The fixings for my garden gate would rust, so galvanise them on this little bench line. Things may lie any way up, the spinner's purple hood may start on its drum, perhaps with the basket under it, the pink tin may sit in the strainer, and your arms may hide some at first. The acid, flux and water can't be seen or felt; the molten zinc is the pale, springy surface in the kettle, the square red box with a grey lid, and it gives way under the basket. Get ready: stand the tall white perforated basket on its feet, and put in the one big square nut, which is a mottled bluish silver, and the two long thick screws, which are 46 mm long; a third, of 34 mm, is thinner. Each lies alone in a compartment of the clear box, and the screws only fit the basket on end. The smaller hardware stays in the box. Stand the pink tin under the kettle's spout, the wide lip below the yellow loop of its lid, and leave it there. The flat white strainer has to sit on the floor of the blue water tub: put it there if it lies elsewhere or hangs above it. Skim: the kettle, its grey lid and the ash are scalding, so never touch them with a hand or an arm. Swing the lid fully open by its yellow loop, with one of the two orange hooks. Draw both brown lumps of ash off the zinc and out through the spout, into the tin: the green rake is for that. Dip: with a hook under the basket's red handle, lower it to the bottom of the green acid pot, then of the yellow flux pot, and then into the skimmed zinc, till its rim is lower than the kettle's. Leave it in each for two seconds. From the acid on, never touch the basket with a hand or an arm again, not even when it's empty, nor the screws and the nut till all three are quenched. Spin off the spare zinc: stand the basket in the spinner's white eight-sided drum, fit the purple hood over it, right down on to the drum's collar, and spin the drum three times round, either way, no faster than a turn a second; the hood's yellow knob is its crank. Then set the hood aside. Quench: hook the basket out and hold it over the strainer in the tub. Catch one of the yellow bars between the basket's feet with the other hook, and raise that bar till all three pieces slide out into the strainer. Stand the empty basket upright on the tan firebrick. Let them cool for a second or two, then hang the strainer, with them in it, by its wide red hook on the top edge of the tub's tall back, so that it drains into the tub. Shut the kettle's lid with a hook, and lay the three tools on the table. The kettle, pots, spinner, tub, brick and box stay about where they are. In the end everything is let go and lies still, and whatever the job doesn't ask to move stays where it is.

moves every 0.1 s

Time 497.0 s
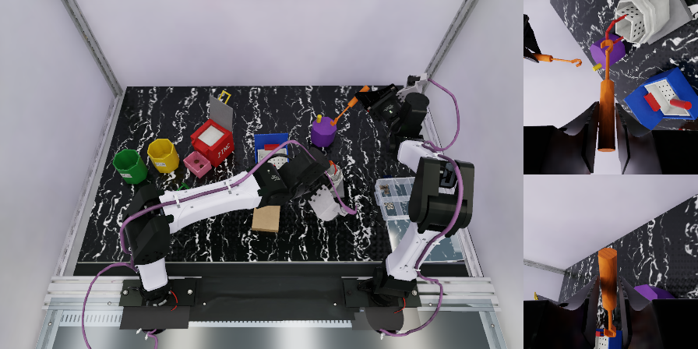C560 R573685432467509594561578513016 L534688368555566551444574464016

R500469500514498495490
R501472500512498495490
R501473500512498495490
R501474500512498495490
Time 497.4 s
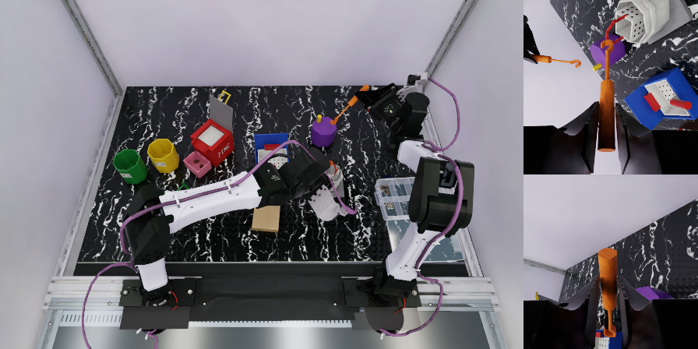C560 R573685432467508594562577515016 L534688368555566551444574464016

R501474500512498495490
R501475500511498496490
R501479500508499497490
R500483500506499498490
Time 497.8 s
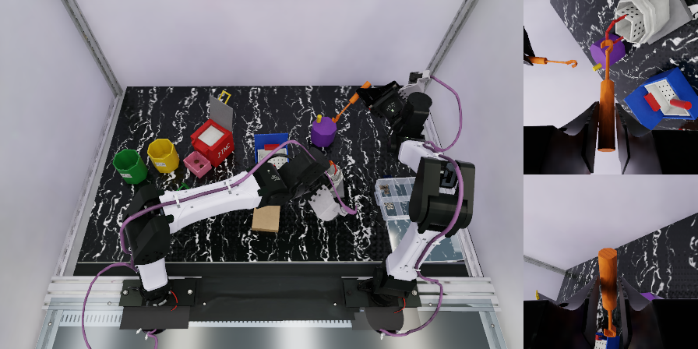C560 R573681432466503594564574521016 L534688368555566551444574464016

R500486500504500499490
R499488500
R500490500
R500491500
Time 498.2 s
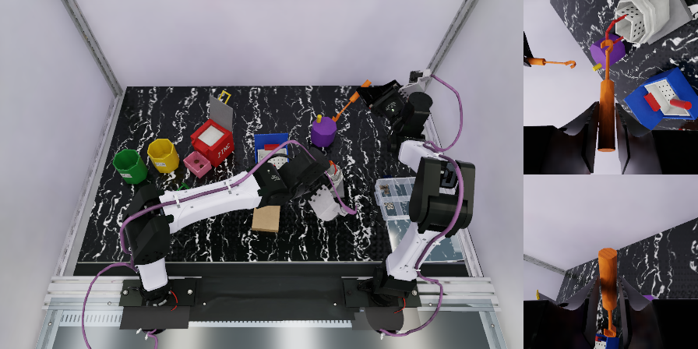C560 R573680432465501594564573523016 L534688368555566551444574464016

R500492500
R500495500
hold
R500503500
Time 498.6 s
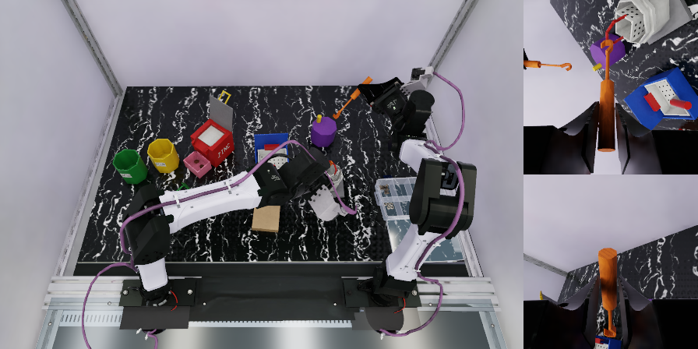C560 R573677432465499594564572525016 L534688368555566551444574464016

R500505501
R500505501
R500505501
R500505500
R500505500
R500504500
R500504500
R500504500
R500504500 L502504502499500501490
R500504500 L504510504499499502490
R500504500 L504512505499499503490
R500503500 L505513507499499503490
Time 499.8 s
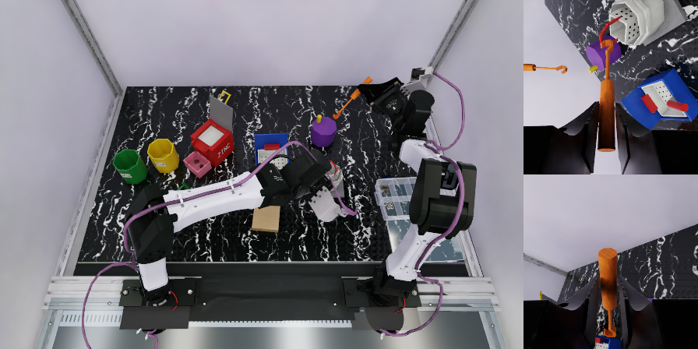C560 R573677432465499594564573524016 L535691369553568550442572463016

R500503500 L505509506
R500503500 L506505505
R500503500 L506501504500499499490
R500502500 L507501504500500499490
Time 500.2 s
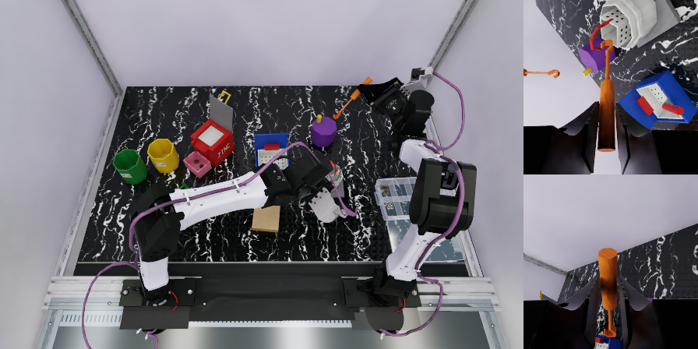C560 R573678432465500594564573524016 L535695369551570549440570462016

R500502500 L507503504500500500490
R500502500 L507501504
R500502500 L505501503
R500502500 L503501501500500500490
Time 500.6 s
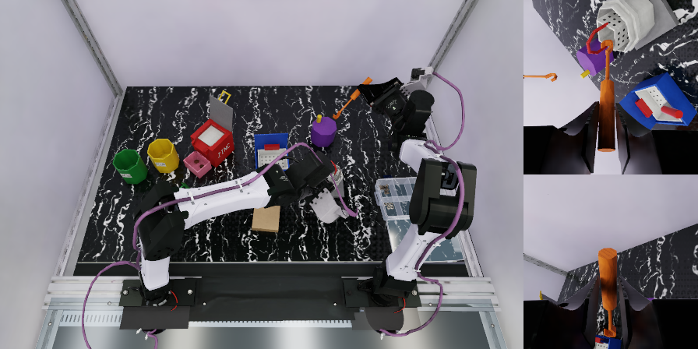C560 R573678432465500594564573524016 L536696370551571549439570462016

R500502500 L503500501
R500502500 L503500501
R500502500 L503499501
R500502500 L503500501
R499502500 L503499501
R500502500 L503500501
R500502500 L503499501
R501502500 L502498501
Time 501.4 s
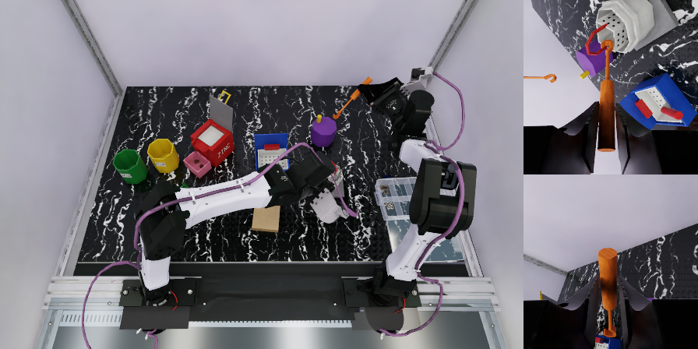C560 R573678432465500594564573524016 L536697370551571549439569462016

R500502500 L501498500
R500502500 L501498500
R500502500
R500502500
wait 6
L503500501500500499490
L506501503501500498490
L506501503
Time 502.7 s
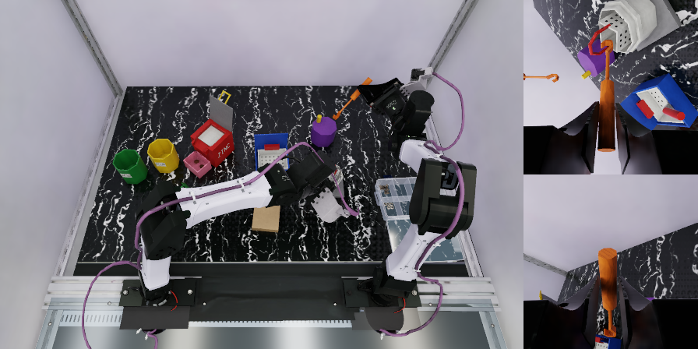C560 R573678432465500594564573524016 L537696370551571549439570462016

L507501504501500497490
L508500505502500496490
L508499507502499495490
L508499508502499495490
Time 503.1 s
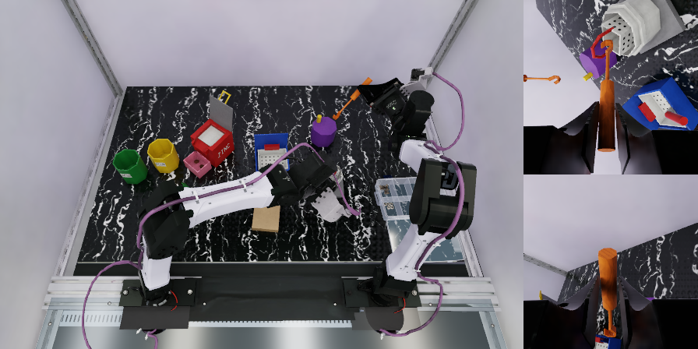C560 R573678432465500594564573524016 L538697371552570549440571462016

L506500506501499497490
L503500504
L501499503
L501497503
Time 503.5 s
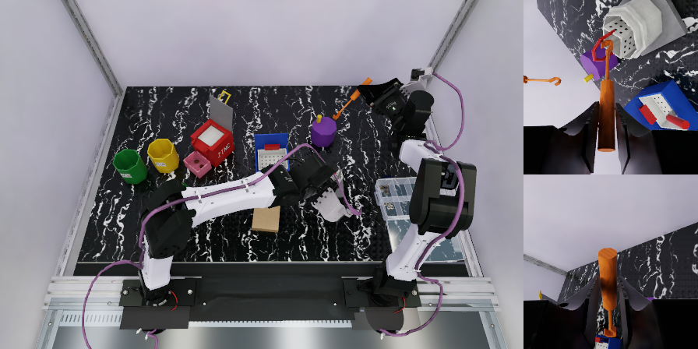C560 R573678432465500594564573524016 L539698371552569550441571462016

L501497503
L501497503
L501497503
L501497503
L501498502
L500499502
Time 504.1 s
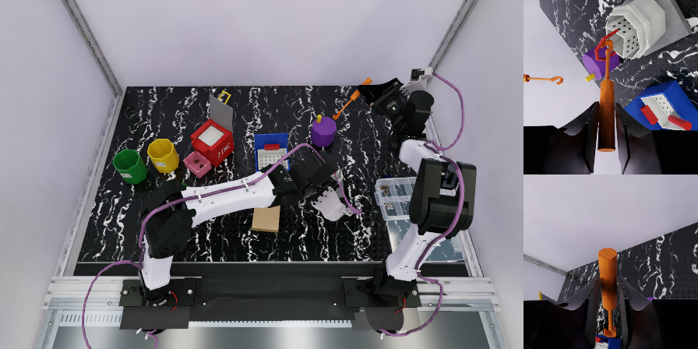C560 R573678432465500594564573524016 L539697372553568550442572463016

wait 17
L500500499
L500499499
L499494499501500499490
L498489499501500498490
L498486498502501497490
L497483498502501497490
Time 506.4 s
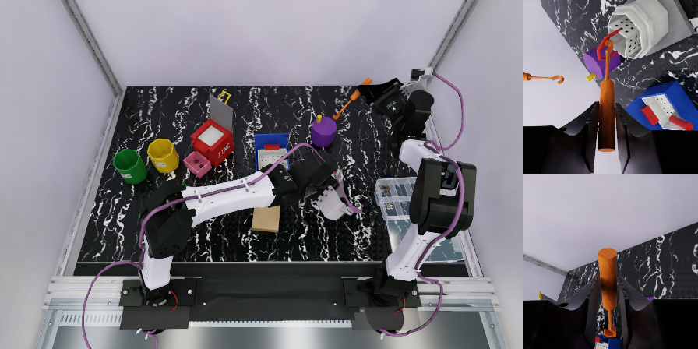C560 R573678432465500594564573524016 L539697372553568550443573463016

L495483497502501497490
L494481496502500497490
L493479496502500496490
L493479495502500496490
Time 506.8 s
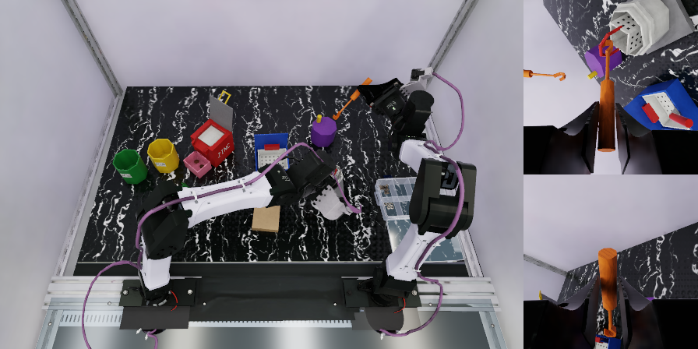C560 R573678432465500594564573524016 L538695372554567551444574463016

L493477495502501496490
L493475495502501496490
L493471495502501497490
L492468495501500499490
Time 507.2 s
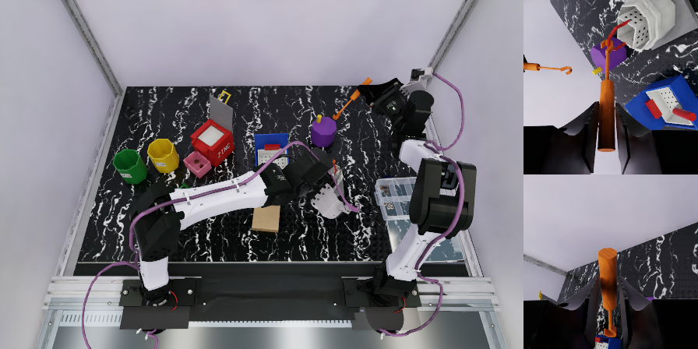C560 R573678432465500594564573524016 L537691371556565552445576464016

L492467496500500502490
L495461497500500502490
L495451499500502499490
L495447502501503497490
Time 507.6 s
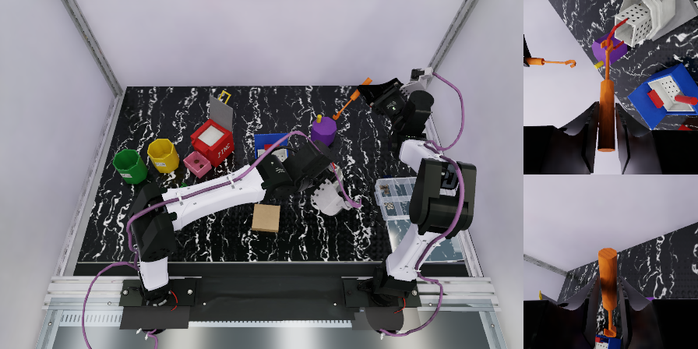C560 R573678432465500594564573524016 L535685370553568550443573462016

L489449504501504495490
L483450506502506493490
L473457507502508492490
L465458508503510490490
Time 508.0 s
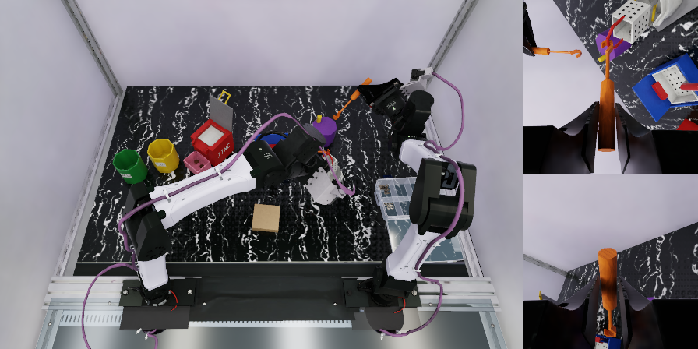C560 R573678432465500594564573524016 L531678373555568548444573461016

L459462508505510490490
L458470509505511490490
L474475506506510491490
L478478506506511491490
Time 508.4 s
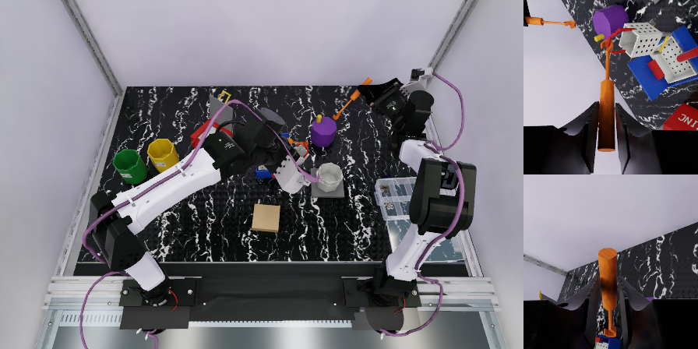C560 R573678432465500594564573524016 L513674378560566546447575461016

L479477506506512490490
L484477503506512490490
L477475507507511489490
L475475508508511489490
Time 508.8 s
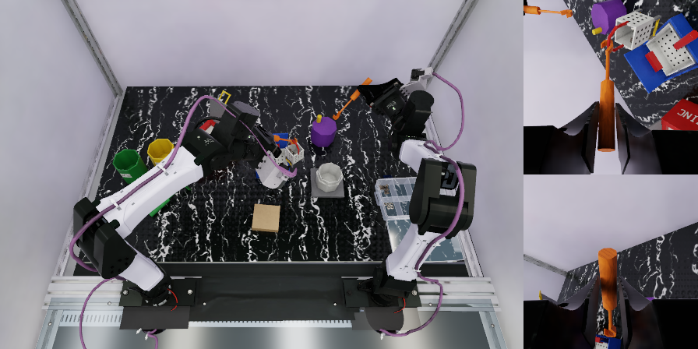C560 R573678432465500594564573524016 L504674381565564542448577462016

L479479506507510490490
L477483507507509491490
L482485506507510490490
L486486504507510491490
